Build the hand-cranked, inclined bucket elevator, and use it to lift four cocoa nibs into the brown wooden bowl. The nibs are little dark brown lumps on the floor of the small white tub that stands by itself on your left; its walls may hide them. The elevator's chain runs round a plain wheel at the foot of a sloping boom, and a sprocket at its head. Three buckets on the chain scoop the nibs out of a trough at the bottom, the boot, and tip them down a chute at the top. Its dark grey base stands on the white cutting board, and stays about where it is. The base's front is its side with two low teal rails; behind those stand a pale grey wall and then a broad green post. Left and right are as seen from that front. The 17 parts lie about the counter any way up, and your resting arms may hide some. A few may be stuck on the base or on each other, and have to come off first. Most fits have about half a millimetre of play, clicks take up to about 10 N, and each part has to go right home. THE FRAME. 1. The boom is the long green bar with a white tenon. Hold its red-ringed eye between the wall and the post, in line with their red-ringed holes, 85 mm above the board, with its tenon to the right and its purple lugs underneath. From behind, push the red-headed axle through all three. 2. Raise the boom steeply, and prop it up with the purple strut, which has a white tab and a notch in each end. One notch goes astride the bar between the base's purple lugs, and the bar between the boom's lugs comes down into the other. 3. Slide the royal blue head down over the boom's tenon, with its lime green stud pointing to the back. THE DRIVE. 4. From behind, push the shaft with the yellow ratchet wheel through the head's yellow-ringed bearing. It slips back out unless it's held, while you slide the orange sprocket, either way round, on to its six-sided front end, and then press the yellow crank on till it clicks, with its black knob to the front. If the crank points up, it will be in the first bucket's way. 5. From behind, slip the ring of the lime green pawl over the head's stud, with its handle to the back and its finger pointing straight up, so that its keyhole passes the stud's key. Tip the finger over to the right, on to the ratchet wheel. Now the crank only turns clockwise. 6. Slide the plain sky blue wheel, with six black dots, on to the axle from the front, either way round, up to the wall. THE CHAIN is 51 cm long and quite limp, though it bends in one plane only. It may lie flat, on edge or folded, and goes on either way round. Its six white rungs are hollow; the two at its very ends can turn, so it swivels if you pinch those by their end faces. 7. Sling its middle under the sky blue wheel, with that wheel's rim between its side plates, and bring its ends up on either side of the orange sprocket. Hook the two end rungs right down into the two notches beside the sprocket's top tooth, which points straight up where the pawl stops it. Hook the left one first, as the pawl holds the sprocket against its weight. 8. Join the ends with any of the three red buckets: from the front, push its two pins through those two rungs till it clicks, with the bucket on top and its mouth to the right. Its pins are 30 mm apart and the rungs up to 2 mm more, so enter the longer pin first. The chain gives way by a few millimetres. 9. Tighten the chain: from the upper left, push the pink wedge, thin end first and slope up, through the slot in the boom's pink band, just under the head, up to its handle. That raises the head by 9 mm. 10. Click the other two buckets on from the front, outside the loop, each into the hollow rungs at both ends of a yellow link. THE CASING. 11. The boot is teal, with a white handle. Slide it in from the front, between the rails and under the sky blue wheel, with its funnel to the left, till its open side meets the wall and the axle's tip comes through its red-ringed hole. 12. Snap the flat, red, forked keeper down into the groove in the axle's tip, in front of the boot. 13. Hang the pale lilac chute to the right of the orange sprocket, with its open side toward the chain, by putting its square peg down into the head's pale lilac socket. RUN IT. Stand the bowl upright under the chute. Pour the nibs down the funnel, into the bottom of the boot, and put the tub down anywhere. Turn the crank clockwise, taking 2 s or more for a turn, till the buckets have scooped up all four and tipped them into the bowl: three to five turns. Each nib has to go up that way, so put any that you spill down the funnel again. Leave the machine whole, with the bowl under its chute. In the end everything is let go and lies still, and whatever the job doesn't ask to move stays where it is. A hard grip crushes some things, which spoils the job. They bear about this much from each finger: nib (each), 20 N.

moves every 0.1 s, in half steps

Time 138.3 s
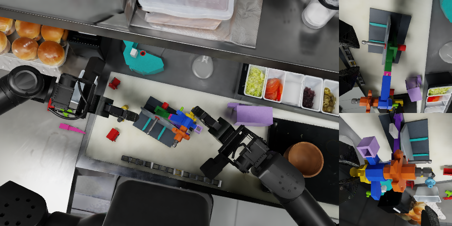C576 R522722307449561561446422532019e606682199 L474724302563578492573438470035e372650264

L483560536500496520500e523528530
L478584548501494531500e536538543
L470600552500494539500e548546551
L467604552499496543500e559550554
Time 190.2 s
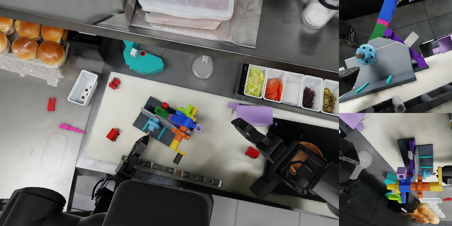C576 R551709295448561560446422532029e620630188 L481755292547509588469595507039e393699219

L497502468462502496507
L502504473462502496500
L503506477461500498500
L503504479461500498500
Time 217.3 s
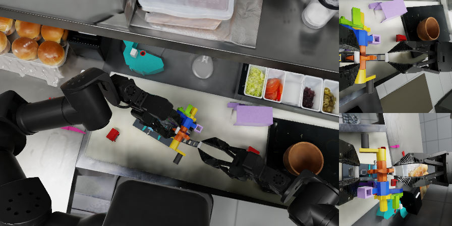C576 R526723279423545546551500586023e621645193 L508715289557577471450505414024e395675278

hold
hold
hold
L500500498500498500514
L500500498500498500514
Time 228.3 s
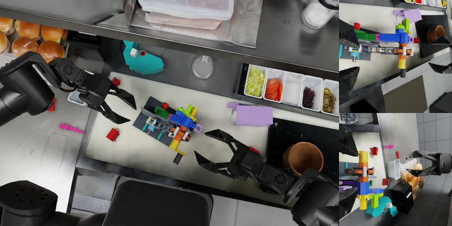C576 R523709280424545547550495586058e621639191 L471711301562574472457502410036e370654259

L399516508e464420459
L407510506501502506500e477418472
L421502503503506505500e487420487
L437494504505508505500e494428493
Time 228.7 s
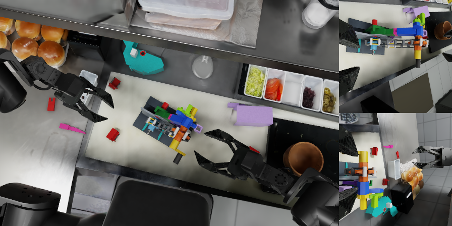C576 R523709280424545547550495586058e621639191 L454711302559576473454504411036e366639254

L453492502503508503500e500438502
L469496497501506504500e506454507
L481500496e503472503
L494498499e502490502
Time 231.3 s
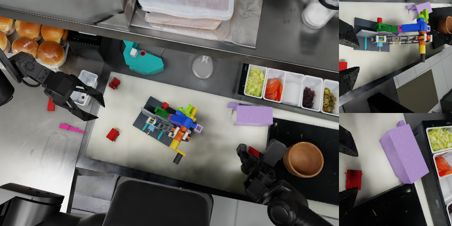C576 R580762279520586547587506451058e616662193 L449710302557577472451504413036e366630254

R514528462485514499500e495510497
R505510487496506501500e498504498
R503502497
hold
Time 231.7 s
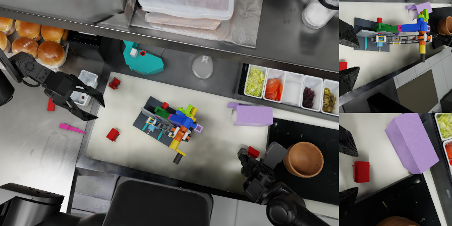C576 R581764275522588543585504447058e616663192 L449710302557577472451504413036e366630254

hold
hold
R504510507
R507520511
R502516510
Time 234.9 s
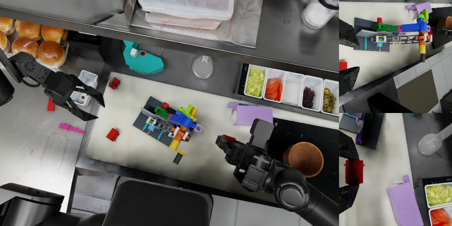C576 R547732285490589545595521479044e618659201 L449710302557577472451504413036e366630254

R338308464518426508490e506476548
R374338440520428500490e505474542
R416382437519442494490e503476534
R454432457515464495490e503484522
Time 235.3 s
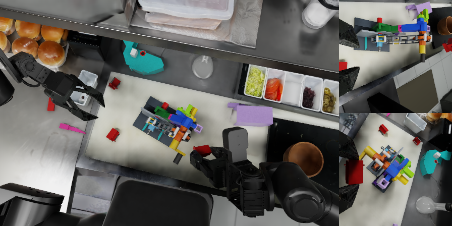C576 R524704273470585544595522524044e619655208 L449710302557577472451504413036e366630254

R482470485509486496490e500494508
R495492497
hold
hold
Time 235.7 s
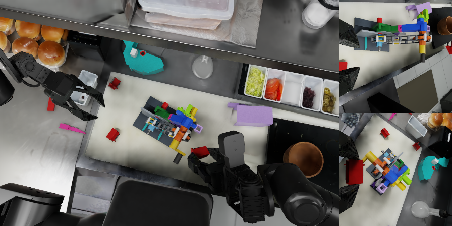C576 R523702272469584545594520528044e619655210 L449710302557577472451504413036e366630254

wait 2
R490498502502494502490e499502506
R466498512507478503490e493512532
R437500522513460501490e481522570
R415504525518444496490e470520603
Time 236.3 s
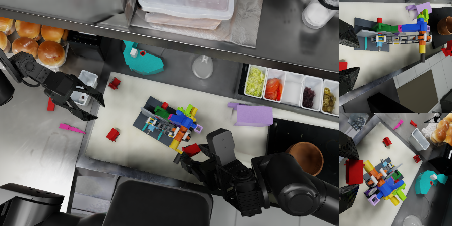C576 R515703273460581542586518547044e616657219 L449710302557577472451504413036e366630254

R414512517518432488490e458506626
R428526510516428478490e449486630
R455534510514436472490e447468620
R481534508512448471490e451460595
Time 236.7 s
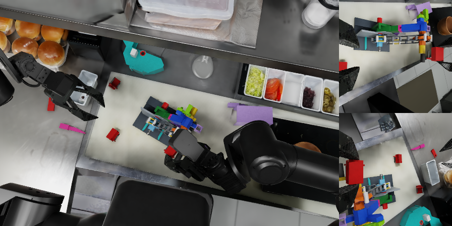C576 R503710274456585530557501582044e607655241 L449710302557577472451504413036e366630254

R498522509507468478490e466468561
R500508508504488489490e484484528
R499500504
hold
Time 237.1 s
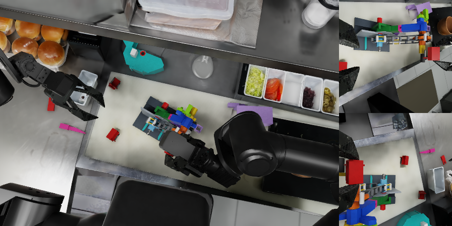C576 R503711275459587528549495587044e604652248 L449710302557577472451504413036e366630254

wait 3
R503500503
R506500507
R506500509
R507500511
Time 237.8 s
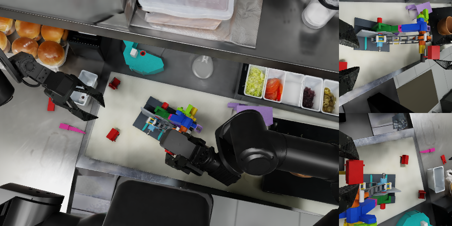C576 R503711276459587528549495587044e604652248 L449710302557577472451504413036e366630254

R507500511
R508500510
R508500508
R506500509
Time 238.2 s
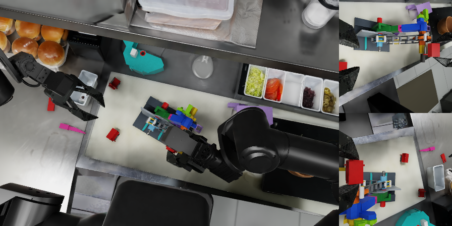C576 R504711278459587528549495587044e604651247 L449710302557577472451504413036e366630254

R505500505
R503500503
hold
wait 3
R502500502502500502490
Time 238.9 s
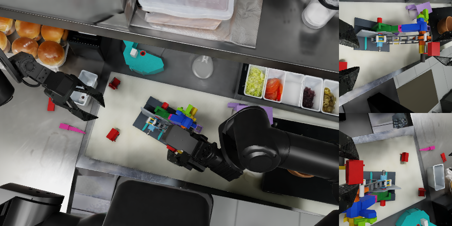C576 R504711279459587528549495587044e605651247 L449710302557577472451504413036e366630254

R505500505505502505490
R508500507
R508500508
R506498509
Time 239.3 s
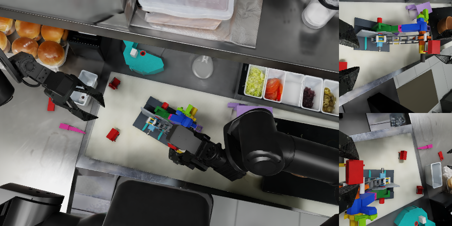C576 R505711280457585530549494587044e606652244 L449710302557577472451504413036e366630254

R504498507
R502500508
R502500508
R504498509
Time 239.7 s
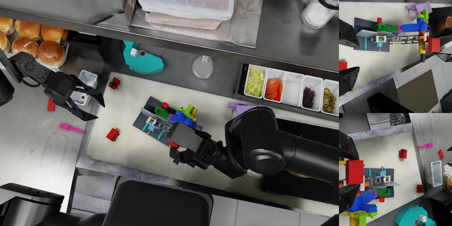C576 R506711281458586530550494587044e606652244 L449710302557577472451504413036e366630254

R504498509
R505498511
R504498507
R504498509
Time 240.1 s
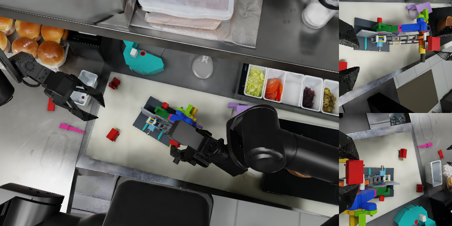C576 R507711282457586529549495587044e606652244 L449710302557577472451504413036e366630254

R507498511502502498490
R507498511
R502498508
R502498508
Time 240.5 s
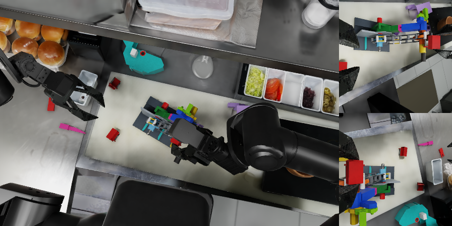C576 R507711283458586530550494586044e606652245 L449710302557577472451504413036e366630254

R504500509
R505500511500500502490
R504500509
R506500509e503492497
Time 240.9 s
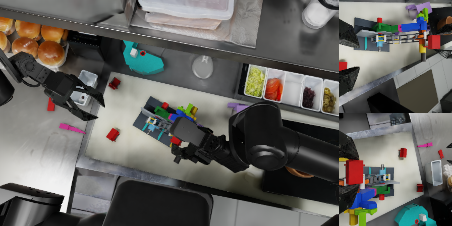C576 R507711283457586528549496587044e606652244 L449710302557577472451504413036e366630254

R504500509e502490500
R504500509
R504500509
R504500507
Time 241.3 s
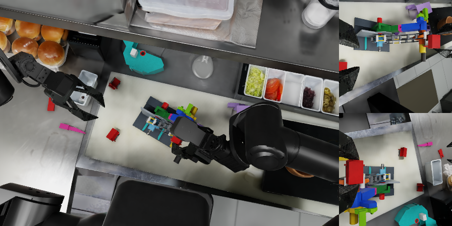C576 R507711284457586529549496587044e607651244 L449710302557577472451504413036e366630254

R503500505
R503500505
R503500505
hold
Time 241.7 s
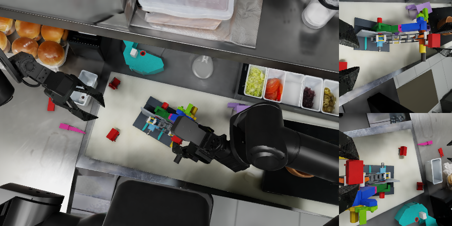C576 R508711284458586530550495587044e607651244 L449710302557577472451504413036e366630254

hold
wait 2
R501498504
R504498507
R504498509
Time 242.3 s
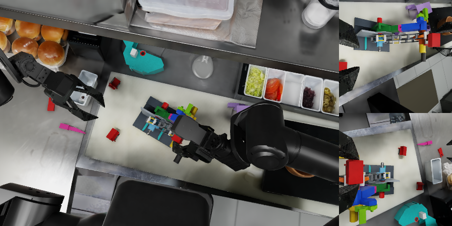C576 R508711285457586529550495587044e607650244 L449710302557577472451504413036e366630254

R507498511
R507498511
R507498511
R506498509
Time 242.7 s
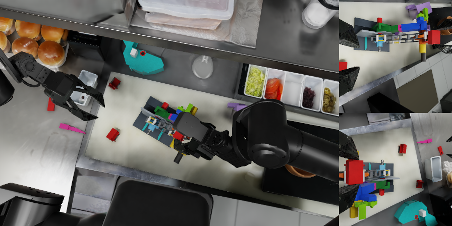C576 R509711287458586530550495587044e607650244 L449710302557577472451504413036e366630254

R506498507500500502490
R506498507
R503500503
R503498505
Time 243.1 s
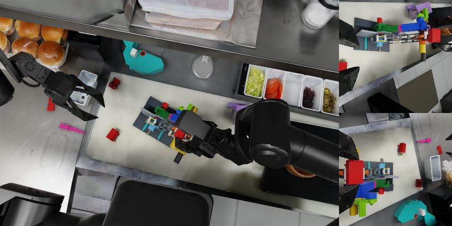C576 R510710288457585530550495587044e608650243 L449710302557577472451504413036e366630254

R506498509e504488499
R506498509
R504498507
R503498503
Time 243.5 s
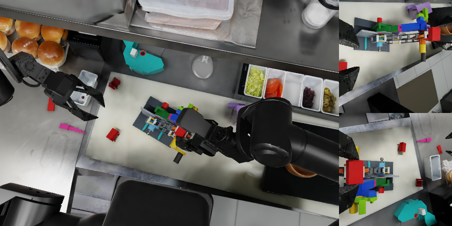C576 R510710289457585529550495587044e608649243 L449710302557577472451504413036e366630254

R503500503
hold
R503498503
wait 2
R500500500
R497500497
R496500493
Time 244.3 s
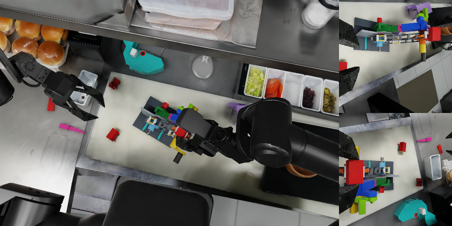C576 R511710289457585530550495586044e608649243 L449710302557577472451504413036e366630254

R494500491
R492500490
R491502488
R492502490
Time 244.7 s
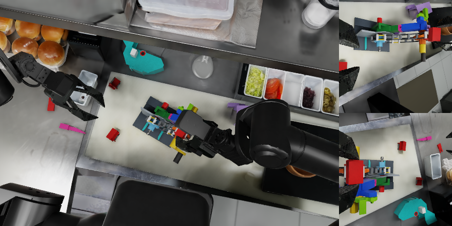C576 R510710289458585531551494586044e608649243 L449710302557577472451504413036e366630254

R492500490
R493500489
R492500490
R492500490
R494500491
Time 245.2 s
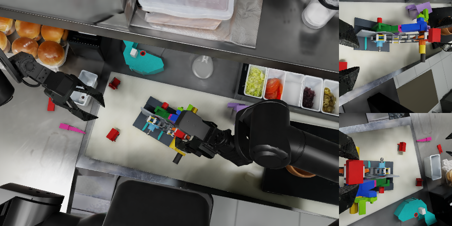C576 R510710288457585531550494586044e608649243 L449710302557577472451504413036e366630254

R497500495
R497502497
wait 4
R500500500498498500490
R500500500497494503490
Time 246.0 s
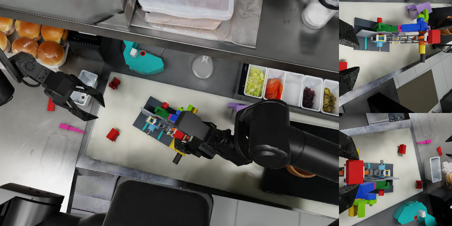C576 R509710287456585528549496587044e608649243 L449710302557577472451504413036e366630254

hold
R505500503
hold
hold
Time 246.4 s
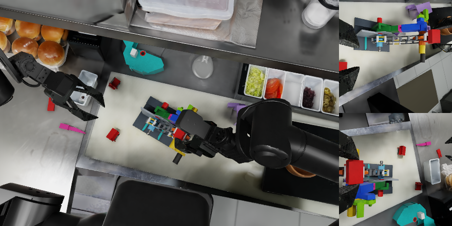C576 R509710288455585528548497588044e608649242 L449710302557577472451504413036e366630254

hold
hold
hold
hold
R500500500500500500514
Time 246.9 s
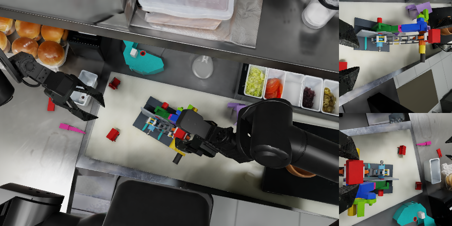C576 R510710288455585528548497588044e608649242 L449710302557577472451504413036e366630254

R500500498500500500512
R500500500500500500511
R500500500500500500505
hold
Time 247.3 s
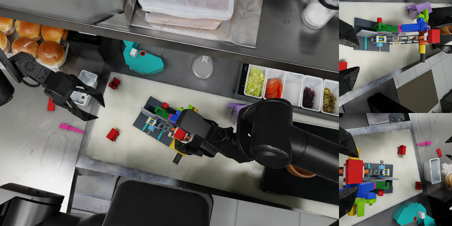C576 R510710288455585528548497588055e608649242 L449710302557577472451504413036e366630254

hold
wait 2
R505490495
R510480492
R513474495
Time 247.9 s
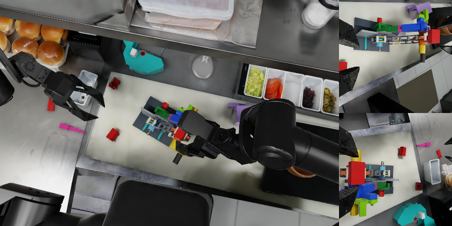C576 R511708286455585527548497588055e609648241 L449710302557577472451504413036e366630254

R514472497
R515472495
R515472495
R513476495
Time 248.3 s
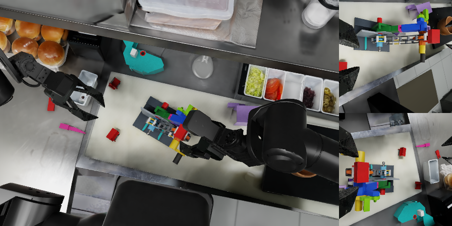C576 R513703285455585527548497588055e611645239 L449710302557577472451504413036e366630254

R508486498
R502496500
hold
Re502490500
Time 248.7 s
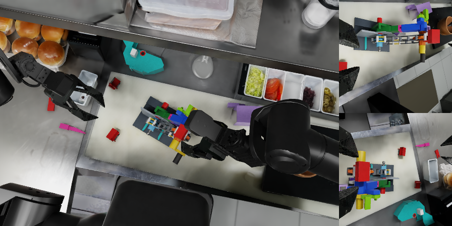C576 R514702285455585528548497588055e612644238 L449710302557577472451504413036e366630254

R500500500e500498500
R504500507500502502500e501504496
R503500516499502506500e504508491
R505502521500502508500e509506484
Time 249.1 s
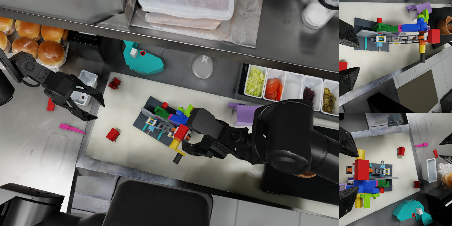C576 R514702287453584528548498588055e612644237 L449710302557577472451504413036e366630254

R508502529500504510500e511506477
R515504531500504510500e512508473
R522504534502502510500e515508468
R528504533502500510500e517508464
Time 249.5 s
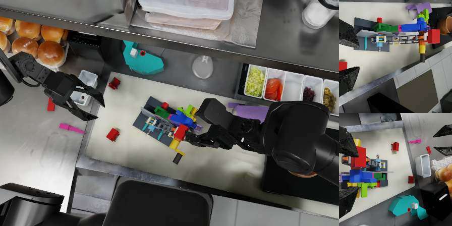C576 R517702294448580529549500587055e615646232 L449710302557577472451504413036e366630254

R536506531502498508500e516506460
R543508527503496505500e515504458
R549510520503494503500e515504456
R558512512500494500500e514502454
